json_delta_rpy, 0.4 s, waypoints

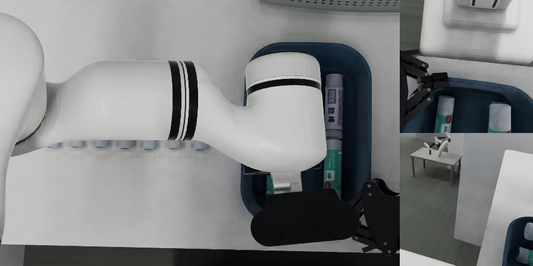R 175 -82 64, -15 81 -57, 95 28 14, 3. L 243 -8 84, -3 0 -100, -8 100 0, 22. Camera 140 -2 903, 18 12 -98, 2 -99 -12

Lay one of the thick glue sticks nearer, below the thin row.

{"right": {"position": {"x": 0.1, "y": 0.0, "z": -0.1}, "rotation": {"roll": -0.1, "pitch": 0.0, "yaw": 0.0}, "grip": 0.00}, "left": {"position": {"x": -3.0, "y": 42.5, "z": 15.8}, "rotation": {"roll": 0.7, "pitch": -0.5, "yaw": 25.8}, "grip": 0.00}}
